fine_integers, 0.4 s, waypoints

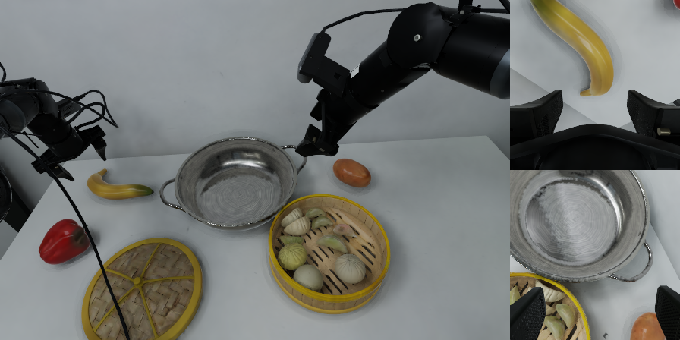R 416 -51 237, 39 44 -81, 89 -40 21, 76. L 506 444 108, 28 13 -95, -68 73 -10, 73. Camera 22 25 542, 71 4 -70, -1 -100 -7
41635,-5081,23678,-23490,-16254,-9027,7640,50643,44406,10823,-10559,26196,252,7275

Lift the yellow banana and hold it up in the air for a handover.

42063,-2854,22479,-22781,-17160,-8362,7580,51280,45669,7914,-11470,26426,375,7156
